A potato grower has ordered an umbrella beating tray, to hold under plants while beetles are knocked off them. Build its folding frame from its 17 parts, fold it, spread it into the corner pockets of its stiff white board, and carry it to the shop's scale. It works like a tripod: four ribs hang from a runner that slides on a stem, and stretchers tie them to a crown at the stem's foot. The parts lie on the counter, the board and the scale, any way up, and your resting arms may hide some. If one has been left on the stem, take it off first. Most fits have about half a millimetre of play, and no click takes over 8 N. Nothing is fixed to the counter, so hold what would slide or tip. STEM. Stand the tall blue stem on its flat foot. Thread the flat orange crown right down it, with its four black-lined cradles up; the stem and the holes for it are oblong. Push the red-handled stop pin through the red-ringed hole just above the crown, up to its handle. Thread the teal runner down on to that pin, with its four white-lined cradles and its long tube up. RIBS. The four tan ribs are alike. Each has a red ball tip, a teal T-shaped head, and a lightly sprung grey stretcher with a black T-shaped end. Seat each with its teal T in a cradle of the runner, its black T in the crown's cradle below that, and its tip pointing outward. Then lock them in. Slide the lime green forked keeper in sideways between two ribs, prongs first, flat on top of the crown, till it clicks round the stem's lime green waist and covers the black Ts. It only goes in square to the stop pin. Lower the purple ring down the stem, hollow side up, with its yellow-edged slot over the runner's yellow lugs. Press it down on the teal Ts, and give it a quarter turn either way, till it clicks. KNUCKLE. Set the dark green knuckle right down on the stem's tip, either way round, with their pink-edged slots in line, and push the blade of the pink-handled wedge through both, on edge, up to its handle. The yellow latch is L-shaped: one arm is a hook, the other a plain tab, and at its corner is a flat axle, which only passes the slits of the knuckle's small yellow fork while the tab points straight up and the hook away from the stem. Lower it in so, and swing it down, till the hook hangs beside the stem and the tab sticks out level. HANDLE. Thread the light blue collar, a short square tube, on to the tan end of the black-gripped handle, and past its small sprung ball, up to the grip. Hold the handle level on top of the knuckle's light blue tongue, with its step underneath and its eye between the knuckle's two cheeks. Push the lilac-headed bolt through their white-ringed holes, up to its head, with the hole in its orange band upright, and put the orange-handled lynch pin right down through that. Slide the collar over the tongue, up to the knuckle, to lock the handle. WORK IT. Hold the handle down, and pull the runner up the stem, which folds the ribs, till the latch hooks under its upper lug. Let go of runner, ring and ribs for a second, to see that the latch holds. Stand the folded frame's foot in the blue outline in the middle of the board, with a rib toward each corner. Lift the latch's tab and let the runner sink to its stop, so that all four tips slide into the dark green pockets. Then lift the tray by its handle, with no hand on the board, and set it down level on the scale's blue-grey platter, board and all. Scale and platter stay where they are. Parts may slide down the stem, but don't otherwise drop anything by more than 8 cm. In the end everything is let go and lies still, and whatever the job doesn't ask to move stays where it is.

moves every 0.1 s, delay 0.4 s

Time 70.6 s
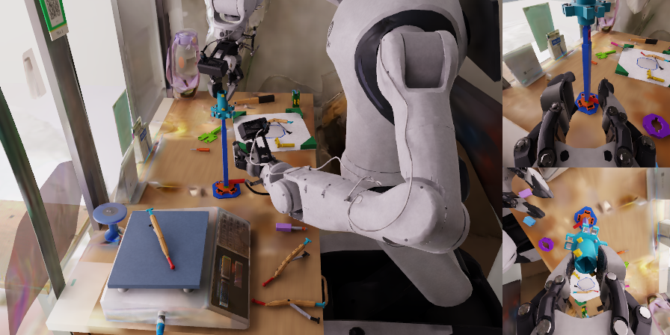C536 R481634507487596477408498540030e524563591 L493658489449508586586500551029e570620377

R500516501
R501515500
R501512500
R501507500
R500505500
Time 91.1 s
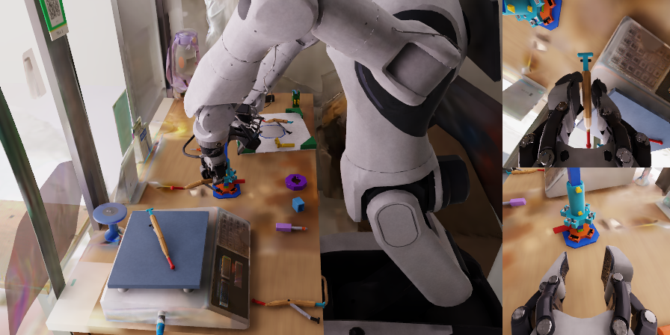C536 R483692533476526407403500525047e546615610 L476671469501597525546522414011e512546422

L487514524502495489490
L493521524503492485490
L497527524504491485490
L501529522505491486490
L504530519506491487490
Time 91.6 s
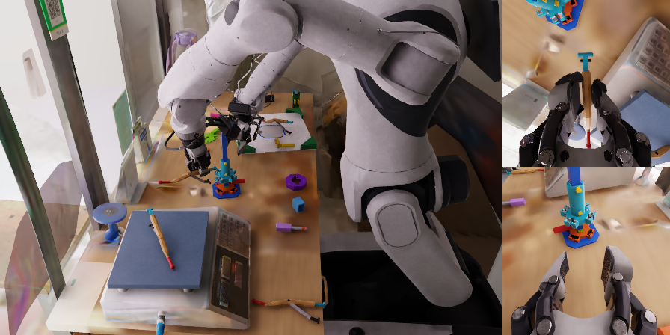C536 R483692533476526407403500525047e546615610 L468673480512596525552515416011e507556433

L505528516505491489490
L505522512504493491490
L504517511503495494490
L503515508502496496490
L505512508503497496490
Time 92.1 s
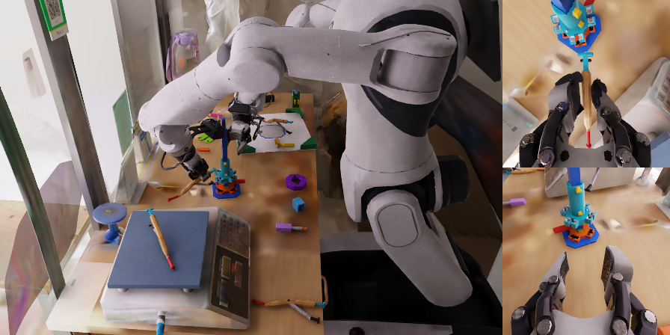C536 R483692533476526407403500525047e546615610 L469686490532588536568506427011e503578441

L504510507502497497490
L503508506502497497490e503511509
L502507505502498498490e503510510
L501509500500499499490
L502507503
